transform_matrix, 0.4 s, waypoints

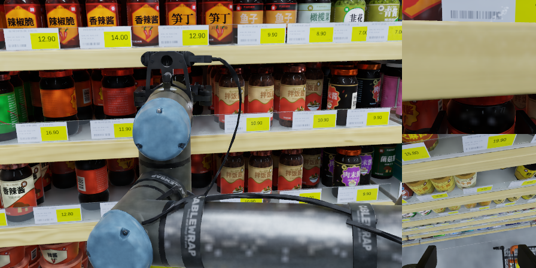R 371 -458 -124, 49 1 -87, -1 -100 -2, 88. L 448 590 86, 100 -1 2, -1 -100 0, 76. Camera -376 527 236, 96 2 -29, 2 -100 -1
right matrix: 0.874 -0.007 0.485 0.371 -0.014 -1.000 0.012 -0.458 0.485 -0.017 -0.874 -0.124; gripper: 0.088
left matrix: -0.024 -0.009 1.000 0.448 0.002 -1.000 -0.009 0.590 1.000 0.002 0.024 0.086; gripper: 0.076

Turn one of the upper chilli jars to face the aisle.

left matrix: -0.024 -0.185 0.982 0.448 0.006 -0.983 -0.185 0.591 1.000 0.002 0.024 0.086; gripper: 0.054
